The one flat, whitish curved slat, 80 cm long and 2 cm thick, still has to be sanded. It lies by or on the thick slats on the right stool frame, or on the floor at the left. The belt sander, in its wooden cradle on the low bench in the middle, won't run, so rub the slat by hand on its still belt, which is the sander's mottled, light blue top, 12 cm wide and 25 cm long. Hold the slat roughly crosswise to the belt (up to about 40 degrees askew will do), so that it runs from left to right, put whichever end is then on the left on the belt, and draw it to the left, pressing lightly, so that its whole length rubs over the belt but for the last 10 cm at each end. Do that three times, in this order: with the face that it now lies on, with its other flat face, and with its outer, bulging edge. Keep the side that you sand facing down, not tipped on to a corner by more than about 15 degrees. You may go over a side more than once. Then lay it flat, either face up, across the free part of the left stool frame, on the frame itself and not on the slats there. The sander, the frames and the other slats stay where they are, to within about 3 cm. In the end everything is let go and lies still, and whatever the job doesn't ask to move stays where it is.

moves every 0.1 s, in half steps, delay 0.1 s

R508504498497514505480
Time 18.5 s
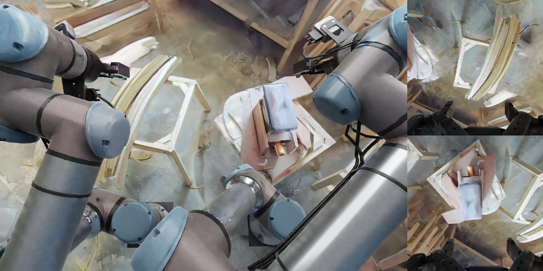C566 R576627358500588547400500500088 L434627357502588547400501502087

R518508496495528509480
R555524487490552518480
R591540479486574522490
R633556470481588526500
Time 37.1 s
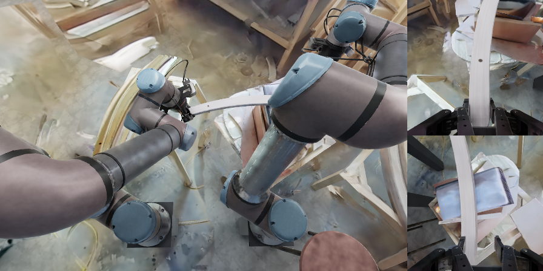C566 R605687395486595471515531594052 L482706372531594517534506406035

R337516541454514530500 L372500497498498504490
R331520543452516529500 L372500497
R329522546452516529500 L371502498497498505490
R327524547450518530500 L373500499
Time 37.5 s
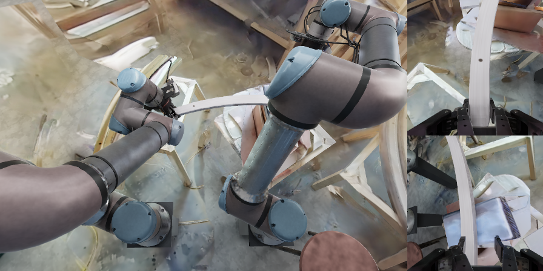C566 R585689401472585455516550585052 L466706371530594517535506406035

R327526547448518529500 L374500502
R327528547446518528500 L373498504
R328528548446518528500 L373500504498498504490
R331528547445516527500 L373500504
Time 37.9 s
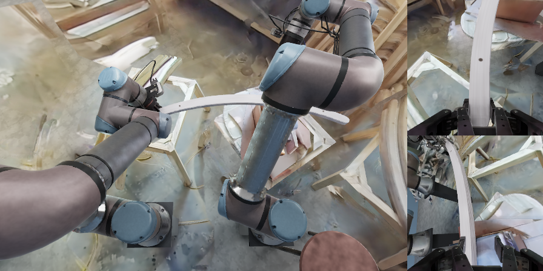C566 R564692406459570441514569571052 L452706372528595516535506406035

R334528546445516527500 L375500505498498504490
R338528542445516527500 L374500506
R344528540445516525500 L374500506498498504490
R351528535446516523500 L374500509498500504490
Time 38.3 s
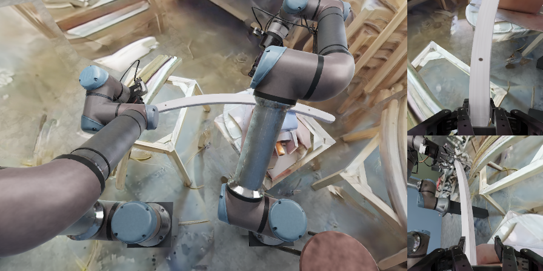C566 R545695412448550431510584553052 L437706373527595516536505407035

R358526532447514521500 L374502509497500505490
R368524526448514520500 L374502509
R375524521449512518500 L373502511
R387520511451512514500 L373500511498498504490
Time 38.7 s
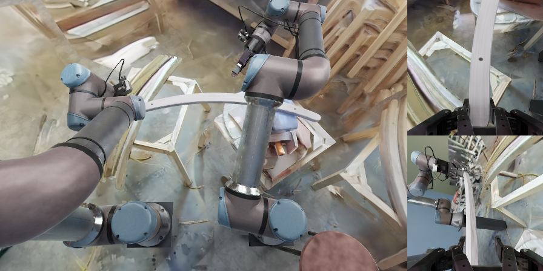C566 R528698416440529425504594533052 L422706374525596515535505407035

R395518505454510514500 L374498514498498504490
R412514495459508512500 L379498514
R424512488463508509500 L386498513498500504490
R442510485471506507500 L400498512
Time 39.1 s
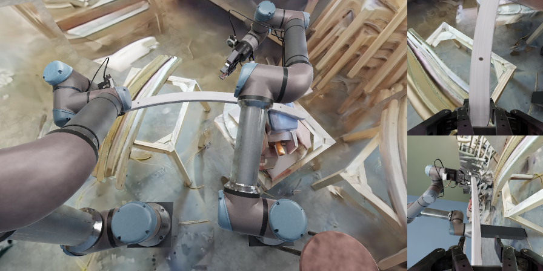C566 R516700416436512424500599515052 L407706376524596514536505407035

R457506483477504505500 L417498510500500504490
R473504487485502503500 L442498507
R484504491490502501500 L462500502
R491504495493500501500 L479500500
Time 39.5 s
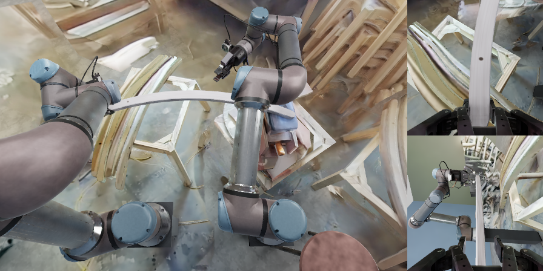C566 R511701414434504425498600507052 L398706377523596514536506407035

R495504497 L489500499
R496502498 L494500499
L496500500
L496500498
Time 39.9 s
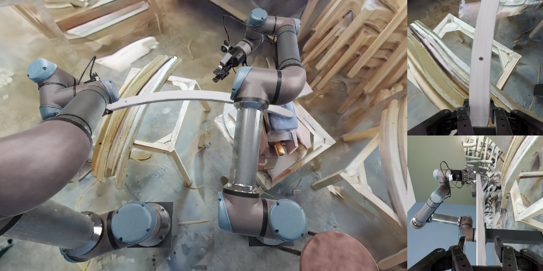C566 R511701414435502424498600505052 L397706377522596514536506407035

hold
hold
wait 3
R497502489503502499500
R491504479
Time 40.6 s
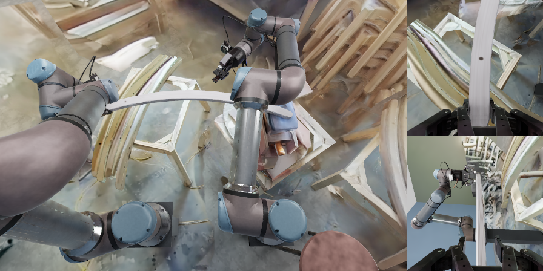C566 R511701414435502424498600504052 L397706377522596514536506407035

R482504458503504499500
R473502440504506500500
R462506418504508500500
R452508404505508498500
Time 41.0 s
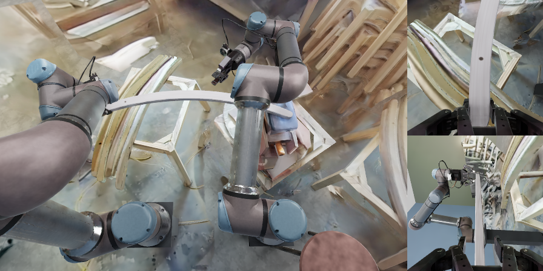C566 R508702409433503426498600505052 L397706377522597514536506407035

R445508400505508498500
R442506402505506498500
R444504415
R448502428
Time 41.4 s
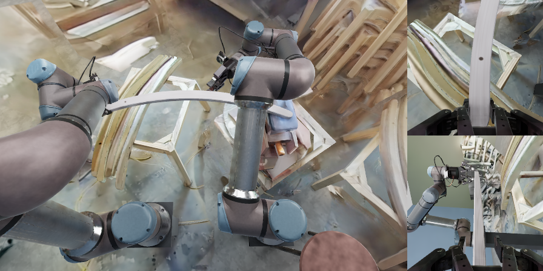C566 R502704397431504428499600507052 L397706377522597514536506407035

R457500445
R466500459
R476498473500500500485
R484498482500500500485
